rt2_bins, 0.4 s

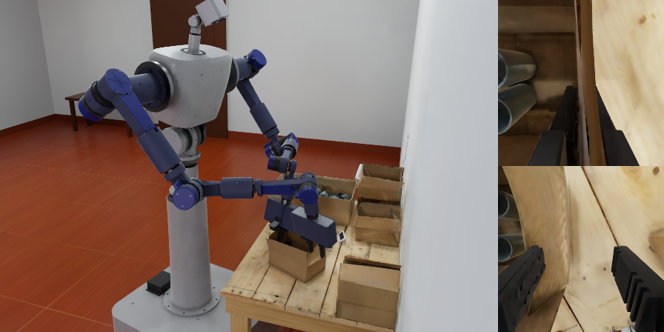R 565 -45 118, 5 24 -97, 97 -24 -1, 39. L 384 17 71, -6 -23 -97, -97 23 0, 3. Base. Head 17 63. Camera 1066 -1257 893, -50 79 -34, 84 54 0

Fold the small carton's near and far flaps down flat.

0 116 130 103 128 128 127 131 128 128 128 128 128 128 255 128 128 128 128 128
